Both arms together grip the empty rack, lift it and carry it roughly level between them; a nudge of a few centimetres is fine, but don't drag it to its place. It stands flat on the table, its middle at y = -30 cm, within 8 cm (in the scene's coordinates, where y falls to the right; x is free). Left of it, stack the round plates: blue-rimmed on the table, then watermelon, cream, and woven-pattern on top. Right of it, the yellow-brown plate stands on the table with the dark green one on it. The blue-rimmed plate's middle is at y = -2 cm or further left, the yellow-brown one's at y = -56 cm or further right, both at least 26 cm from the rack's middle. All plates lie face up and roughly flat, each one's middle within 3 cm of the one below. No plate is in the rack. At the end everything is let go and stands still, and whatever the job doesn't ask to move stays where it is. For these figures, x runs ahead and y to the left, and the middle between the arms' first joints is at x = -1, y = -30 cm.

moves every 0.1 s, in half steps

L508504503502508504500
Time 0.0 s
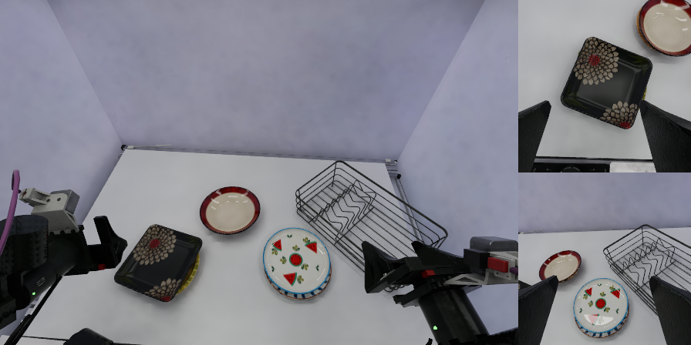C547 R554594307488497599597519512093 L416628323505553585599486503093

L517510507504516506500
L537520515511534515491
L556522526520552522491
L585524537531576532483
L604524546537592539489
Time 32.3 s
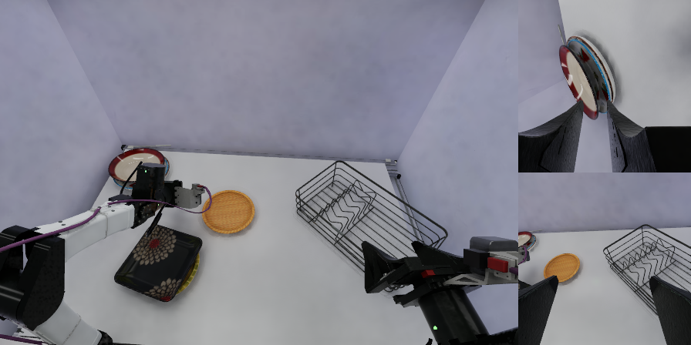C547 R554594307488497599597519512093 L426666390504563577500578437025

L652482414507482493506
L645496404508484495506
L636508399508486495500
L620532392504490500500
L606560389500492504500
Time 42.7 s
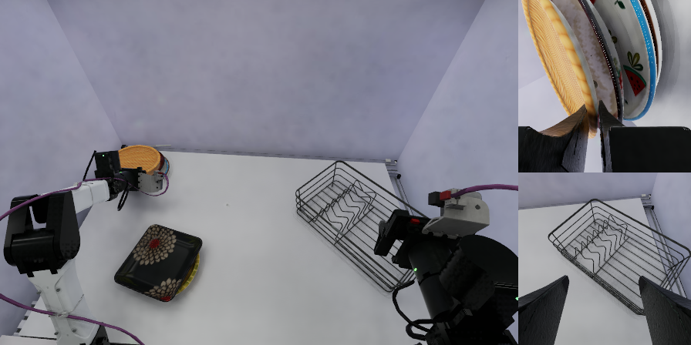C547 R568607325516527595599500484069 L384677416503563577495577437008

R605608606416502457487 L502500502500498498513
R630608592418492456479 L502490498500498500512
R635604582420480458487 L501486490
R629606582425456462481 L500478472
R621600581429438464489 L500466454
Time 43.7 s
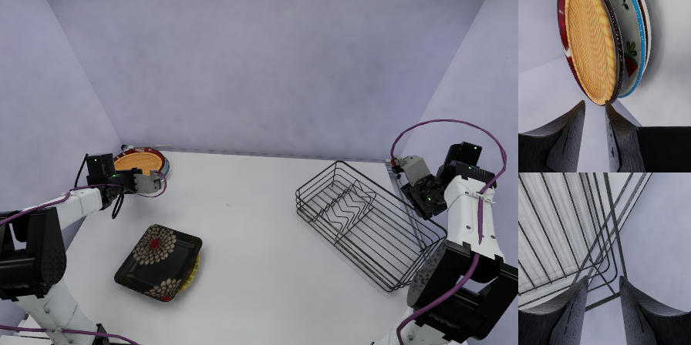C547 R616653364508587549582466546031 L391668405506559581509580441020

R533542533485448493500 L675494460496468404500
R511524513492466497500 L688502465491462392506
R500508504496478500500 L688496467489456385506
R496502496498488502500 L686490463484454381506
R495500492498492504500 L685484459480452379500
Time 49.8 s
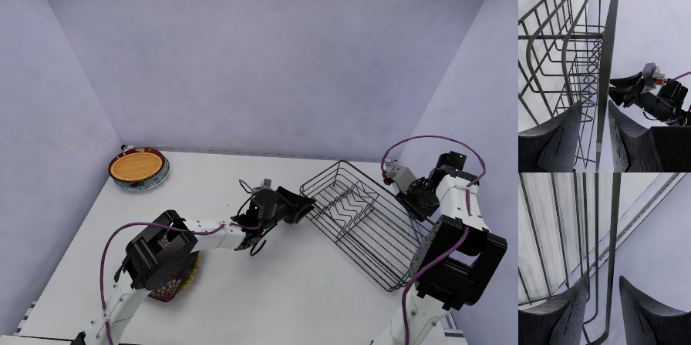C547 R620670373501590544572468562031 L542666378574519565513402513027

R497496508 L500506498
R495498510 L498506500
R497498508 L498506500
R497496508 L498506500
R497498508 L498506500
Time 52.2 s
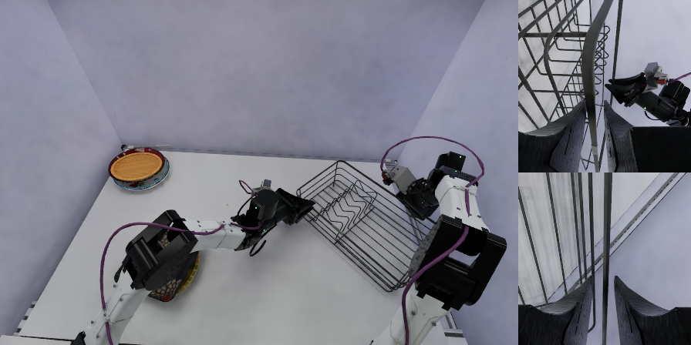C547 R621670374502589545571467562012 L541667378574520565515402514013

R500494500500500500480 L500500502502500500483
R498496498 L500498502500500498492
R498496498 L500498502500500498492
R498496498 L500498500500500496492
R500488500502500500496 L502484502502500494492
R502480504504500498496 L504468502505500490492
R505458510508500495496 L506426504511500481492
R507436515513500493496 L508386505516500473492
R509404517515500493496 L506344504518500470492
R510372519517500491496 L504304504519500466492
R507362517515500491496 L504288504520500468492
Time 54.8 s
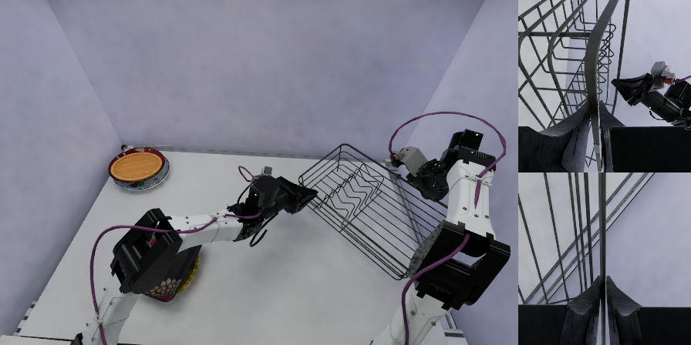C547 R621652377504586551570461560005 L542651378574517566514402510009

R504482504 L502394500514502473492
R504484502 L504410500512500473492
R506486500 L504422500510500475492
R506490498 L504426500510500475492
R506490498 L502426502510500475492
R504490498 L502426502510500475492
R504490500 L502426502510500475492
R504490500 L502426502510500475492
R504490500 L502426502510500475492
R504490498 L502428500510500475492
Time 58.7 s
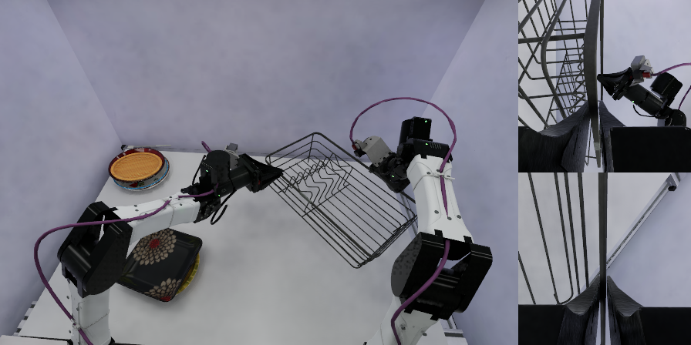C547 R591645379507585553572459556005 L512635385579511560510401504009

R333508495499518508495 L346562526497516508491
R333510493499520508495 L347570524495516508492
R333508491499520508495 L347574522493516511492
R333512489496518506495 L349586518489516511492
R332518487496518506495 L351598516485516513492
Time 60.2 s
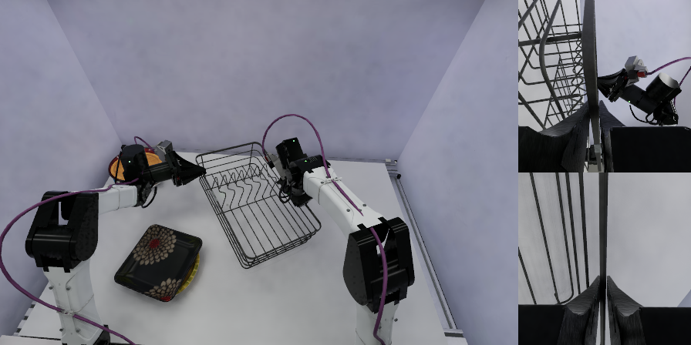C547 R533664378510587548583466544005 L457651398588509547510401501009

R493558491490498495495 L494678478465496515492
R493552489490498495495 L494672478465496515492
R493544491490498495495 L494664478465496515492
R493538493492498495495 L494656478467496513492
R493530493492498495525 L494646478467496513517
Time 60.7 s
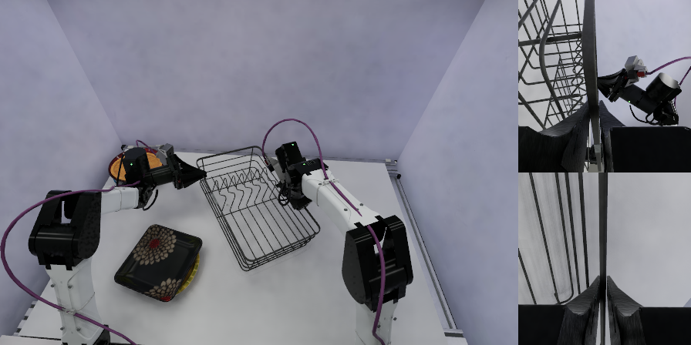C547 R533668378511588547584467544006 L457654398588510547511401502009

R493526493492498495525 L494636478467498513517
R497522492494498494523 L495622486473496510515
R508518495494500494500 L497608488477498508500
R510520495494502494500 L497610488477498508500
R510520495494502494500 L497612486475498508500
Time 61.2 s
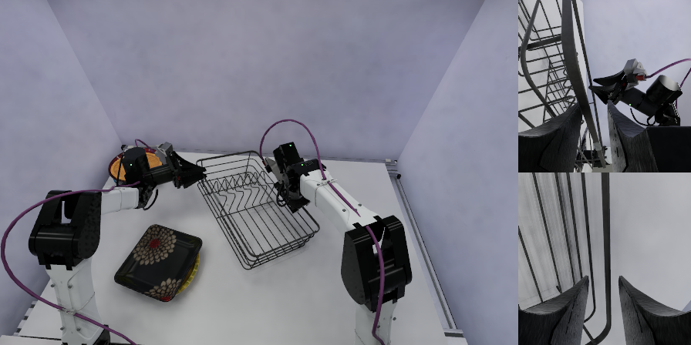C547 R532668377510588547583467545030 L457653399587509549511401499025

R506520496494500494500 L497616486473498508500
R508520495494500494500 L499618486471498508500
R508520495494500494500 L499620486469498509500
R508520495494500494500 L497622484469498509500
R506520496494500494500 L497622486469498509500
R506520496494500494500 L497622486469498509500
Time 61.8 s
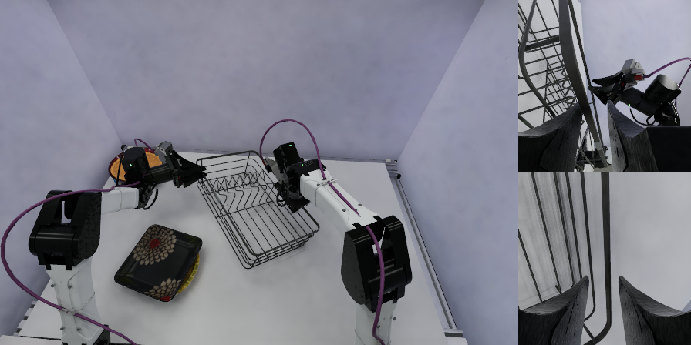C547 R532668377510588547583467545030 L457652399587508549511401497025

R506518496494500494500 L497624484469498509500
R506518496494500494500 L497624484467498509500
R506518496494500494500 L497624484467498511500
R506520496494500494500 L499624484467498511500
R508518495494500494500 L497624484467498511500
R500500500500500500500 L500500500500500500500
hold
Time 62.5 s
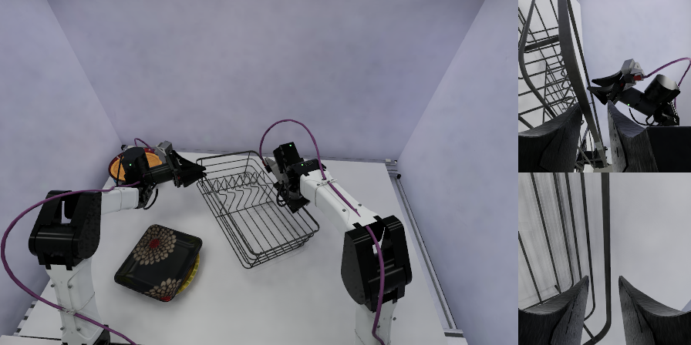C547 R532668377510588547583467545030 L457650399587507549510401496025

L500504500
L500526498
L500562496486500505500
L500584496478500506500
L500588498476500506500
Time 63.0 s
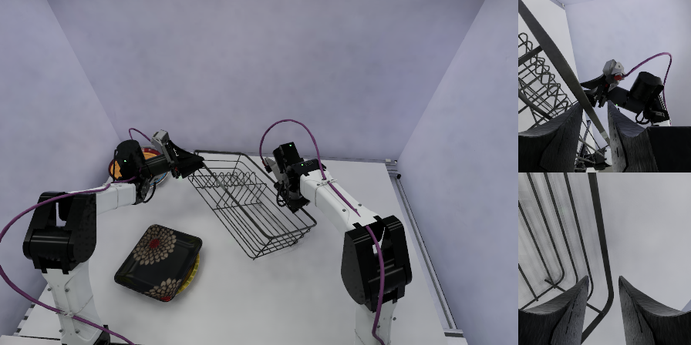C547 R532668377510588547583467545030 L457641399587500549508401487025

L500588498476500506500
R500490496 L498590494475500508500
R499480492 L493592491475498508500
R497452482 L483600483471496510500
R498428474 L476608476467494513500
R497406464 L465618467461492515500
R496394456 L455630461457488515500
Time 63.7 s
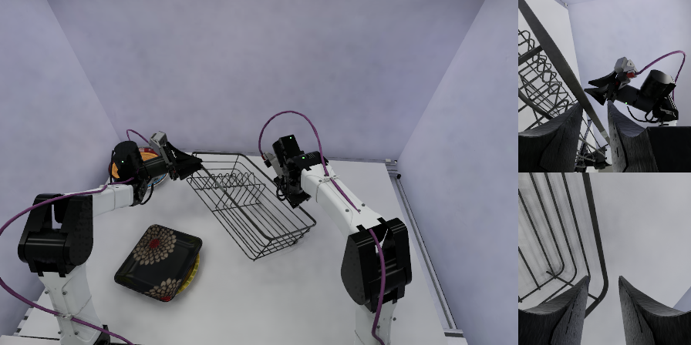C547 R531660376509588547582467546030 L455642397586502550509401489025

R498408456 L453640462453488518500
R503426458 L451648462451486518500
R509458465 L453654464451486518500
R510480471496504496500 L455658461449484518500
R510488479 L459662463449484518500
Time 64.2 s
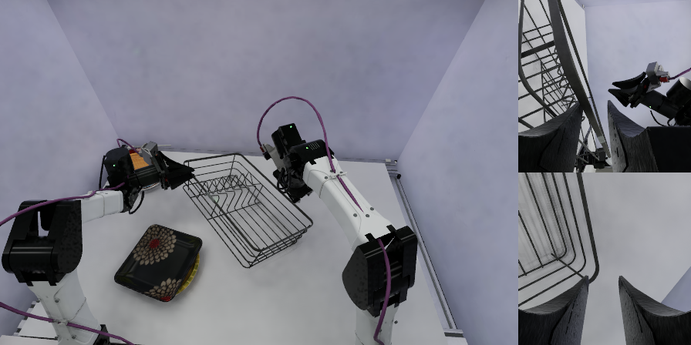C547 R530650373509588547582467547030 L448648393583512555515401499025

R507488483 L463662463449484518500
R505486488 L469658462451488518500
R505486490 L475654460453490516500
R505486490 L479644458457492513500
R505486490 L483636457459494513500
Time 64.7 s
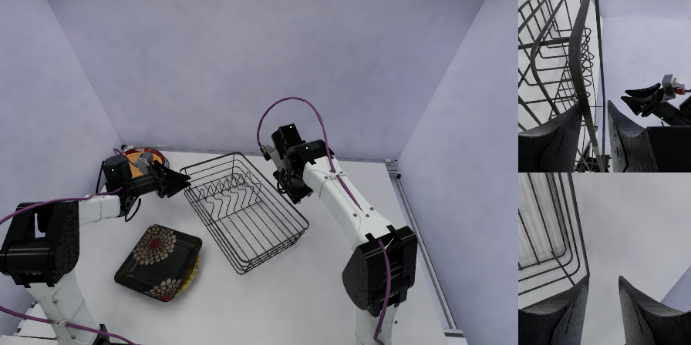C547 R530650372509588546582467547030 L444657393578521559520402509025

R505486490 L487628457461496511500
R505486490 L491620459463498509500
R505486492 L493614458465500509500
R505486492 L493612458464500507500
R505488492 L493610456464500507500
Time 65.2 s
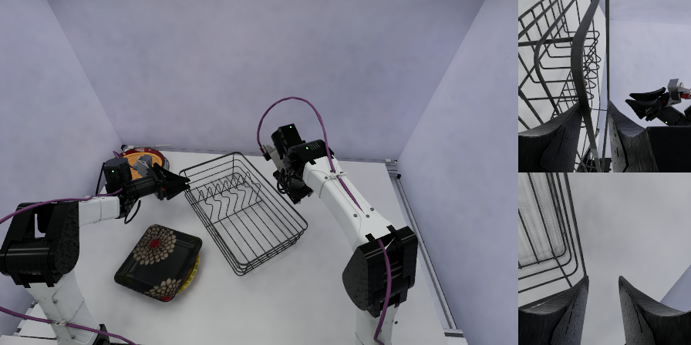C547 R530650372509588546582467547030 L444659393576523560521403511025

R505488492 L495608456464500507500
R505488492 L495608456464500507500
R505488492 L495608456466502507500
R505488492 L495606456466502507500
R505488492 L495606456466502507500
R506490494 L495606456466502507500
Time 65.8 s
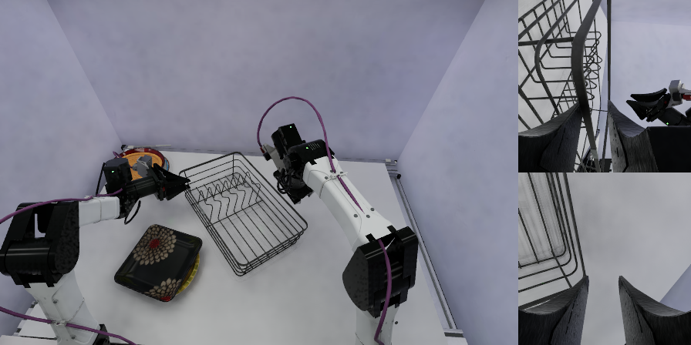C547 R530650372509588546582467547030 L443660393576524561521403511025

R506490494 L495606456466502507500
R503490492 L495604456466502505500
R503490492 L497598460466502505500
R506490494 L501580468472502502500
R506490494 L504564476478502502500
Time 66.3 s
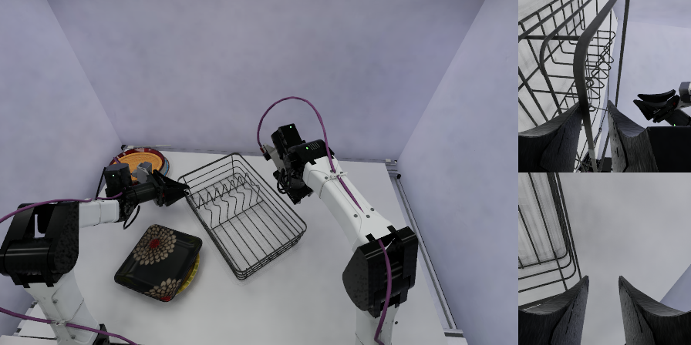C547 R530650372509588546582467547030 L442665390575528560523404517025

R506490494 L504562478478504502500
R506490494 L504562478478504502500
R506488494 L504560478478504500500
R506490494 L504558478478502500500
R506490494 L504558478478502500500
R506490494 L504558478478502500500
R506490494 L504558478478502500500
R506490494 L504558478478502500500
R506490494 L504558478478502500500
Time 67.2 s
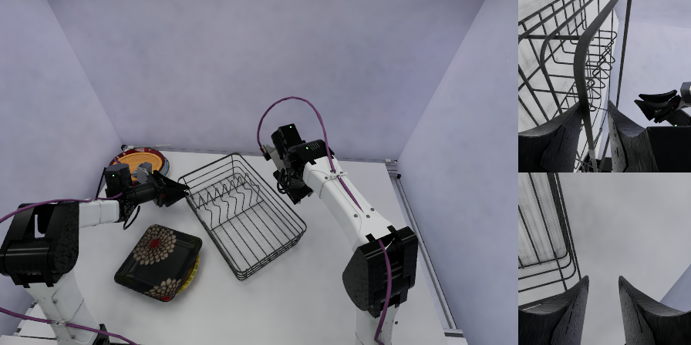C547 R530650372509588546582467546030 L442666390575529560524404517025

R506490494 L504556480480502500500
R506490494 L504554480480502500500
R504494494 L503544484484502499500
R502498496 L503528488488502501500
R500504496 L503524490490502501500
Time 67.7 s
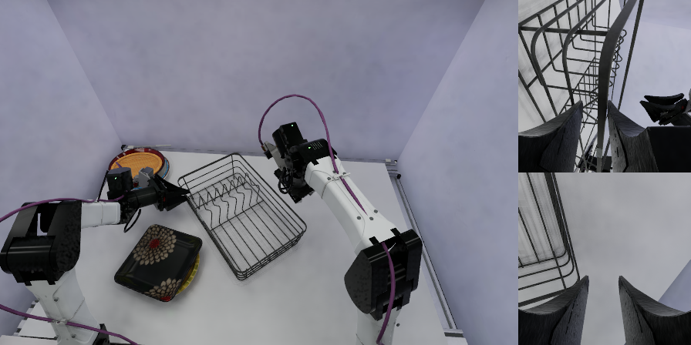C547 R531648371510587548583466545030 L442669389575532558524405521025

R500506496 L503524490490502501500
R500506498 L503524490490502501500
R500506498 L503524490490502501500
R500506498 L503524490490502501500
R500506498 L503524490490502501500
R500506498 L501522492490502501500
R500506498 L501522492492502501500
R500506498 L501522492492502501500
R500506498 L501522492490502501500
R500506498 L501522492490502501500
R500506498 L501522492490502501500
R502506498 L501522492490502501500
R502504498 L501522492490502501500
L501522492490502499500
L501522492490500499500
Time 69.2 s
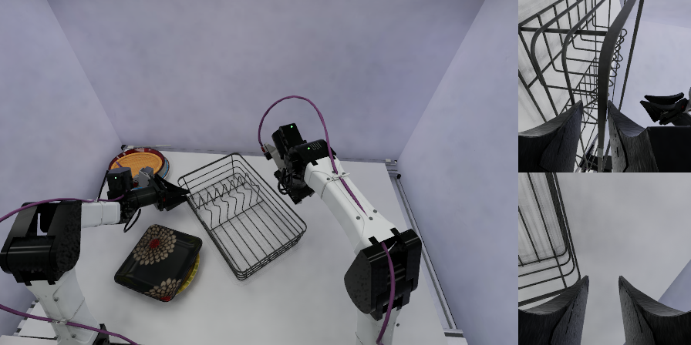C547 R531648371510588547583466545030 L442669389575532558524405521025

L499522492490500499500
R495488488502498502500 L501516492490500499500
R490478477504496504500 L499512492490500499500
R478452446509488507500 L495508488490500499500
R466426422515482513500 L489506483490500499500
R451394392526472520500 L476498472490500499500
R440372372532464528500 L461490461490500501500
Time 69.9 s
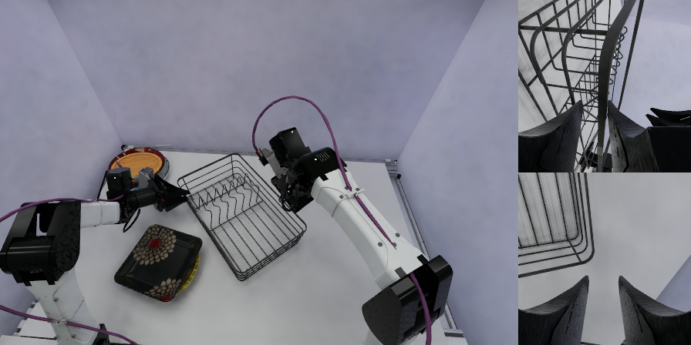C547 R526637357502584554579466550030 L442669387576532556524405522025

R429364361537456535500 L454470448492498503500
R423364362539450541500 L451448438494498506500
R423374362538446545500 L482424425497498514505
R421380364536442549500 L514402419500502522505
R417378364534436553500 L560396397501510534510
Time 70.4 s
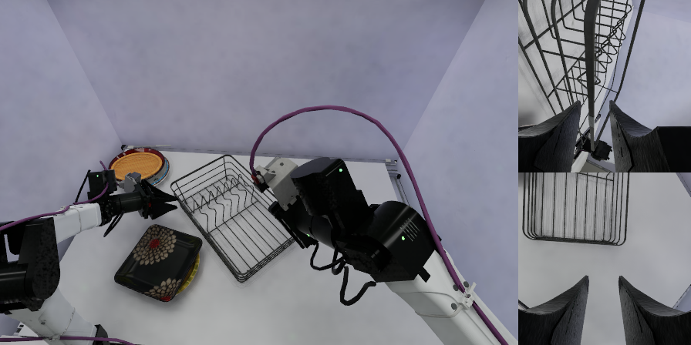C547 R516610326462563568568469566030 L437662374574541553529409529030

R415374362535432557500 L587404383499514542507
R414372358531426558500 L599440358492518553511
R416372354527424558500 L590466344491520559507
R421382370520428553500 L559492337491522569511
R426388383516434549500 L537504333496526573507
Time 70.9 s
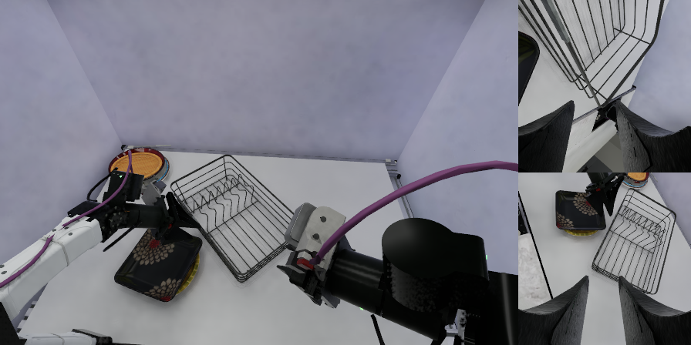C547 R506589295418533547541474588030 L458655342567567533562425525045

R439406417509450539500 L503520333504534580510
R449418438507462534500 L477530335511540585506
R459438465504476524500 L446538352519548591507
R464454481503486518500 L425542370527552592500
R471464492503492514500 L408544403536556593500
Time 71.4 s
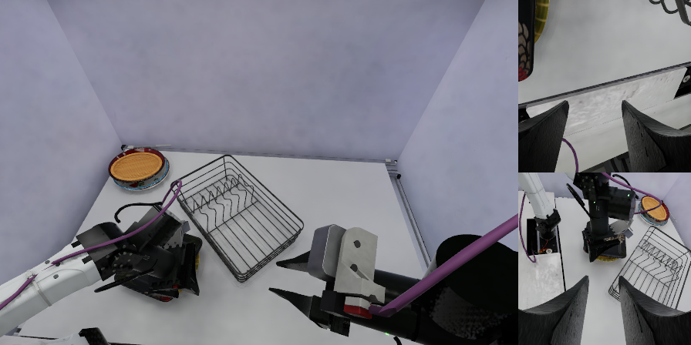C547 R503581286408521533528476593030 L457663306534593513594467492055

R471468494503494512500 L398542430542558593500
R474468496501494512500 L393540462547560591500
R474470498501494510500 L391538487553562590500
R476470500501496510500 L403530514559566586500
R476470498503496510500 L414520531563568583500
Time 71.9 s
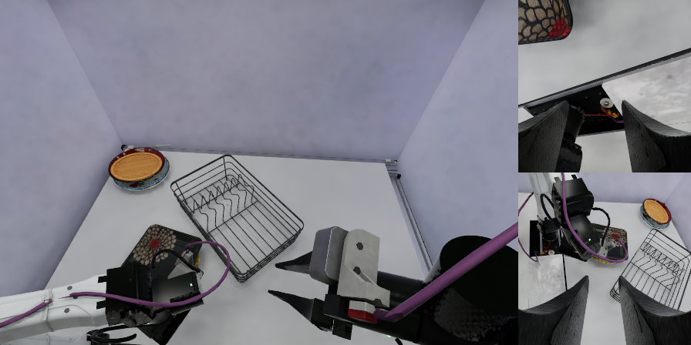C547 R503581285407520532527476593030 L440672293490595528580525445055

R474472498503496510500 L432508550566570579500
R474474500501496510500 L447498560568572575500
R474474502501496510500 L461494567568572573500
R474474502501496510500 L472492570566572571500
R474474500503496510500 L482492572561564563500
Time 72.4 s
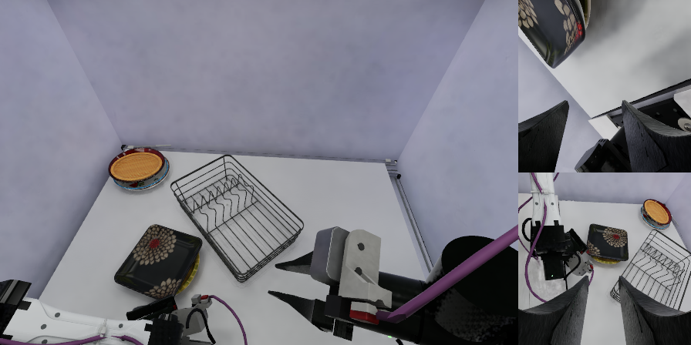C547 R503580285407520532527476593030 L429677299467569564521572433055

R474474500503496510500 L490494571554558554500
R474474502503496510500 L501496564543544535500
R474476502503496510500 L510500555534534519500
R474476500503496508500 L519498543524524502500
R474476500501496508500 L521498534520516494500
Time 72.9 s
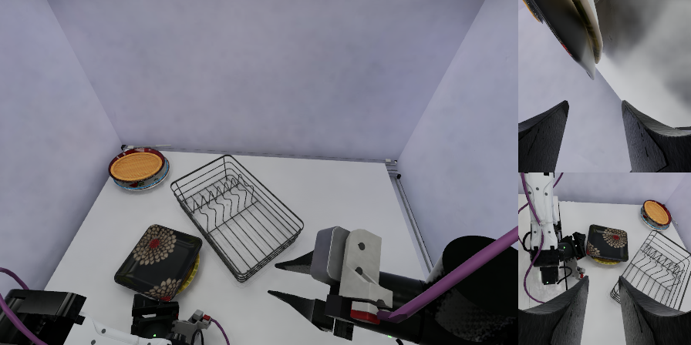C547 R503580285407520532527476593030 L425678306467549581485582445055

R474478500501496508500 L520494526515510489500
R474476502501496508500 L518492523515508489500
R474476500503496508500 L516490519513506489500
R474476500503496508500 L513490517513506489500
R474476500503496508500 L511490515513504489500
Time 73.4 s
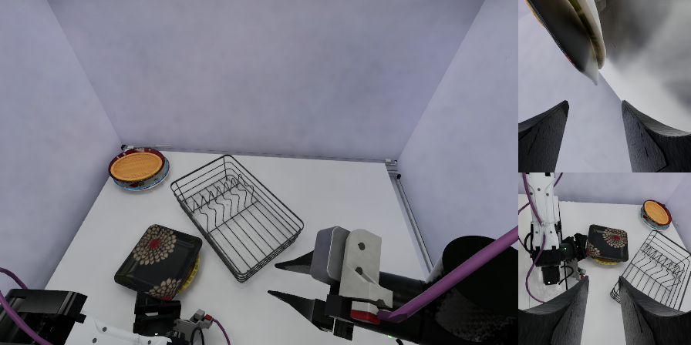C547 R503580285407520532527476593030 L426679308469548582484582446055

R474476502501496508500 L511490515513504489500
R474476502503496508500 L511490513513504487500
R476478500503496508500 L511490513513504489500
R480480500503496508500 L511490513513504489500
R482480499503496508500 L511490513513504487500
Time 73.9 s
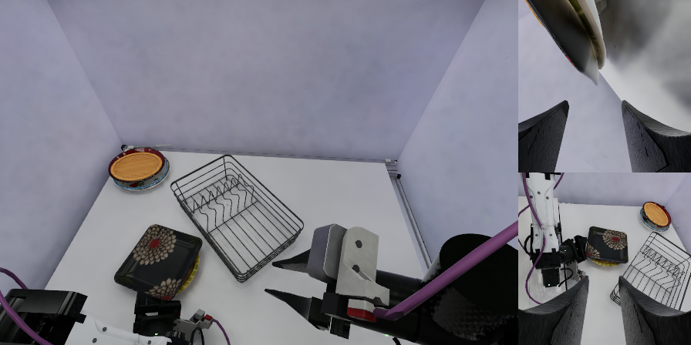C547 R502579285407519532527476593030 L426679308469548582484582446055

R482482499500496506500 L511490513513504487500
R482484499500496506500 L511490513513504487500
R484484499500496506500 L511490513513504487500
R484484499500496506500 L511490513513504487500
R484484499500496506500 L511492513511502487500
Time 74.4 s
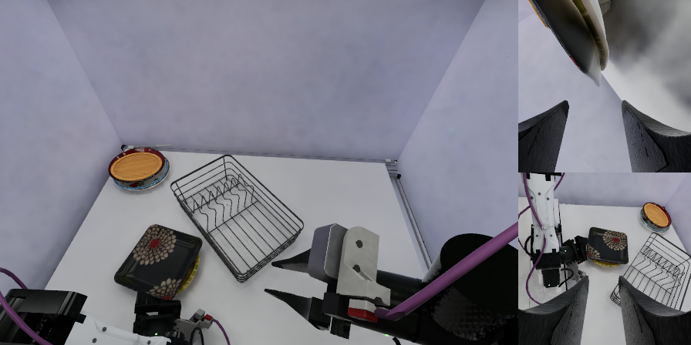C547 R501579285407518532527476593030 L426678308470546584484584448055

R484484499502496506500 L509494509509502489500
R484484501502496506500 L506496506505500492500
R484484501502498506500 L504498504504500496500
R484484501502498506500 L502498502
R484484501502498506500
R484484499500496506500
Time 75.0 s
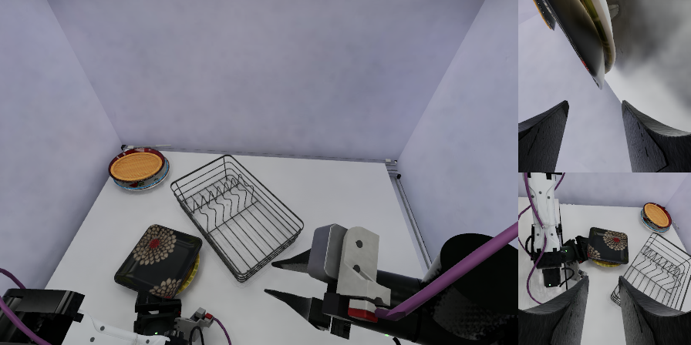C547 R501579285407518531527476593030 L427678309472545585485585450055

R484484501500496506500
R484486499500496506500
R486488501
R486488499
R486490499
